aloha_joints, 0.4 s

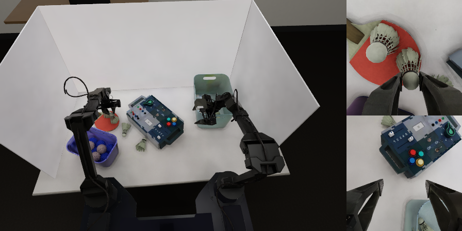R joints -2 -9 29 40 65 -115, 330 -168 260, 14 58 -80, 97 6 22, 70. L joints 5 37 -9 0 61 -2, 494 329 88, 1 0 -100, 8 -100 0, 24. Camera -186 -22 1054, 55 -3 -83, -6 -100 0
[0.092, 0.646, -0.164, -0.005, 1.064, -0.036, 0.34, -0.032, -0.157, 0.512, 0.692, 1.134, -2.008, 0.99]

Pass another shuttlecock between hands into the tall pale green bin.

[0.092, 0.644, -0.163, -0.006, 1.076, -0.036, 0.13, 0.070, -0.346, 0.971, 1.222, 1.037, -2.394, 0.99]
